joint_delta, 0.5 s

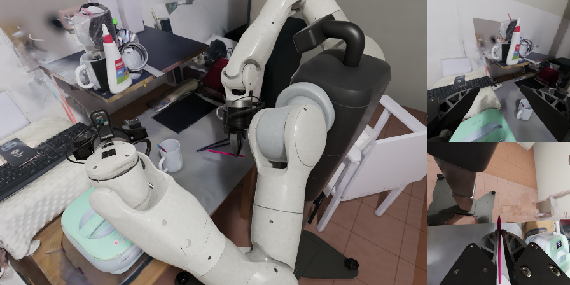R joints 38 -80 -43 -119 23 -22 20, 195 90 161, -32 40 -86, -5 90 44, 6. L joints 120 -46 -159 -122 -49 52 -49, 357 399 378, 88 -39 -28, -39 -92 2, 82. Camera -131 574 752, 48 -55 -68, -76 -65 -2

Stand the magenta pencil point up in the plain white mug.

R362541553580787505329494
